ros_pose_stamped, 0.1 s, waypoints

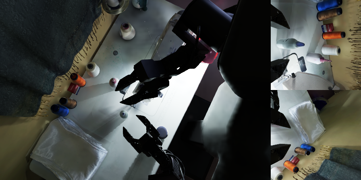R 264 77 349, 49 57 -65, 77 -64 1, 36. L 202 139 124, 75 -28 -60, -34 -94 1, 68. Camera 179 149 1000, 8 -16 -98, -88 -47 0
right_pose: {position: {x: 0.2640, y: 0.0771, z: 0.3491}, orientation: {x: -0.824, y: -0.386, z: -0.379, w: 0.170}}
right_gripper: {position: 0.0359}
left_pose: {position: {x: 0.2025, y: 0.1394, z: 0.1235}, orientation: {x: 0.880, y: -0.153, z: 0.442, w: 0.085}}
left_gripper: {position: 0.0679}

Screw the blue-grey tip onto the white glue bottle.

finished: true
